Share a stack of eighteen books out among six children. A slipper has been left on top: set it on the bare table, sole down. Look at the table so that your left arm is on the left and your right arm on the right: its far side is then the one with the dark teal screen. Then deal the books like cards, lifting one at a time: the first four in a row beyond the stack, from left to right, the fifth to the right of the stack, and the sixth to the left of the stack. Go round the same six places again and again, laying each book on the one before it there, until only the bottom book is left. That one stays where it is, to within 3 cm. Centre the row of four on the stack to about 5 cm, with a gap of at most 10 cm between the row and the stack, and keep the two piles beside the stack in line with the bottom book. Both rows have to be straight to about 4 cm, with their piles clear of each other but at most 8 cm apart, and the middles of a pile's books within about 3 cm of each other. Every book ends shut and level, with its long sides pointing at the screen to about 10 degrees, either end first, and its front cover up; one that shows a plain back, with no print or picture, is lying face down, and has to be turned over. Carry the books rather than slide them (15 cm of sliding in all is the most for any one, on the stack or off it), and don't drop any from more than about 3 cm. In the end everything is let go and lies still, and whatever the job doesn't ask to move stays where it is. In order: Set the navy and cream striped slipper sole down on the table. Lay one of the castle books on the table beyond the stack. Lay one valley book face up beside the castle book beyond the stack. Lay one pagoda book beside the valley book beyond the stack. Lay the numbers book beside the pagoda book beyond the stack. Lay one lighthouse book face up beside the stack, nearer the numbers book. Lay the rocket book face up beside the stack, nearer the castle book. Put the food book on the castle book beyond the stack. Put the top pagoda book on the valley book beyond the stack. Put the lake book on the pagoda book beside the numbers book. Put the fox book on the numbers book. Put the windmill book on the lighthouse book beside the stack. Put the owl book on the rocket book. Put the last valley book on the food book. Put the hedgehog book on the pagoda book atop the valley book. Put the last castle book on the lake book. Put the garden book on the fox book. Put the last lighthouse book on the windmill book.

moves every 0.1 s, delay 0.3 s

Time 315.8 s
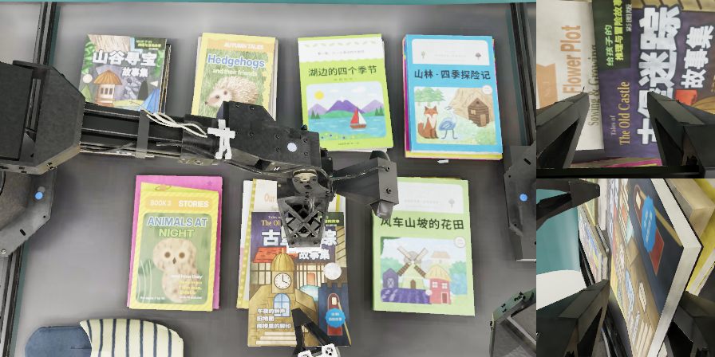C575 R510681247473531591504595468026 L511685285501599487501487401040

R499491495499499503490 L481487524
R500490494499499502492 L479488526
R499490495499499502492 L473490526
R499490495499499502492 L478490522
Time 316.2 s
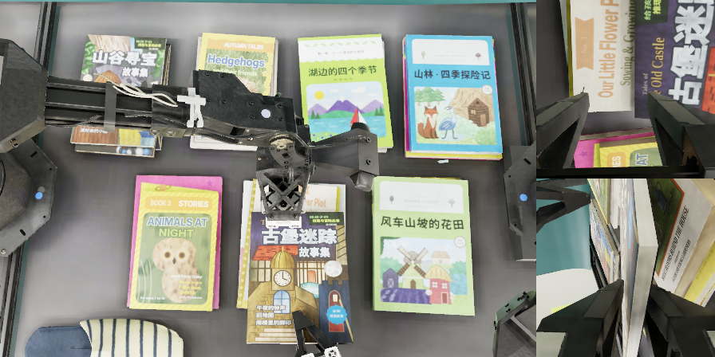C575 R510679247473529592502595470009 L505680293501599487501487401040

R499490496 L475492523
R499489496 L470494522
R499489496 L475494519
R499485496 L473495519
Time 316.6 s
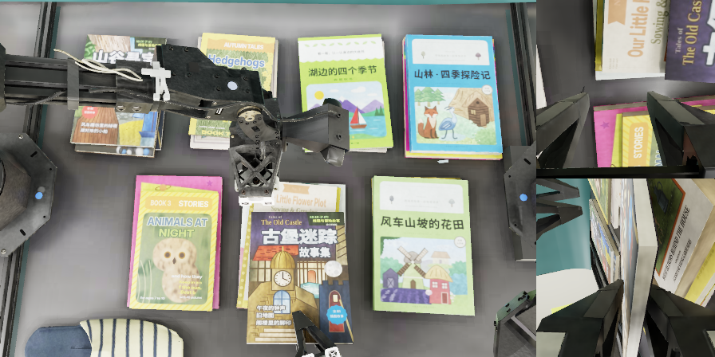C575 R510678247473529592502595470009 L496679299502599486501486401040

R498478497 L469497518
R498479498 L474497516
R496479506499499503492 L471500516
R493479515500500504492 L466501515
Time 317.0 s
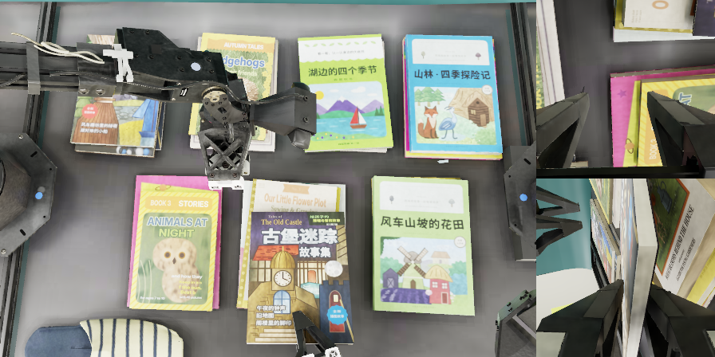C575 R510677247473529592502595470009 L486678305502599486501486401040

R493481515500500503492 L471500513
R490484526500500503492 L484500510
R490487533500499503492 L495499505
R490486536500500504492 L500499503
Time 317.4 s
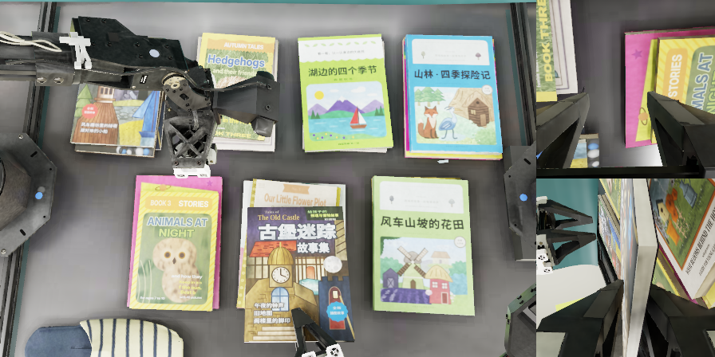C575 R509672249472529591500595470009 L475678309503599486501486401040

R491487539500500504492 L500499504
R493488540500500504492 L500499503
R495489541500499503492 L500499504
R496491528 L500500503
